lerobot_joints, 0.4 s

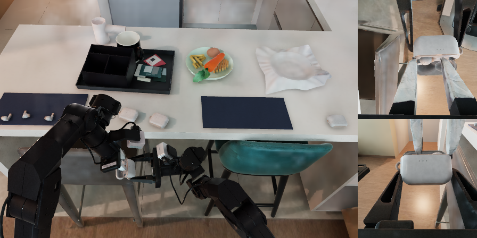R joints 39 165 -107 -73 63 14, 369 159 18, -22 97 10, 98 22 0, 59. L joints -13 131 -115 69 -19 62, 376 185 46, 7 -32 -95, -98 -21 0, 30. Camera 5 15 751, 61 2 -79, 6 -100 2
{"right_j1.pos": 39.1, "right_j2.pos": 165.1, "right_j3.pos": -106.6, "right_j4.pos": -72.5, "right_j5.pos": 62.6, "right_j6.pos": 14.5, "right_grip.pos": 59, "left_j1.pos": -13.5, "left_j2.pos": 130.6, "left_j3.pos": -114.6, "left_j4.pos": 69.2, "left_j5.pos": -18.6, "left_j6.pos": 61.9, "left_grip.pos": 30}

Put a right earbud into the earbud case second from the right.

{"right_j1.pos": 39.1, "right_j2.pos": 164.7, "right_j3.pos": -106.5, "right_j4.pos": -72.8, "right_j5.pos": 62.4, "right_j6.pos": 14.4, "right_grip.pos": 19, "left_j1.pos": -12.7, "left_j2.pos": 130.3, "left_j3.pos": -115.8, "left_j4.pos": 70.8, "left_j5.pos": -18.8, "left_j6.pos": 62.6, "left_grip.pos": 30}
